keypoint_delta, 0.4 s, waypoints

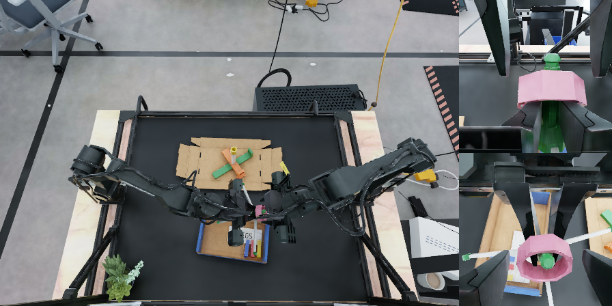R 100 783 179, -64 77 0, 0 -1 100, 57. L 85 816 179, 95 32 0, 0 0 -100, 12. Camera 1025, 0 91 42, 100 0 0

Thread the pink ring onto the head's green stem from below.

R468478501564538494563539503 L500500500500500512500500488
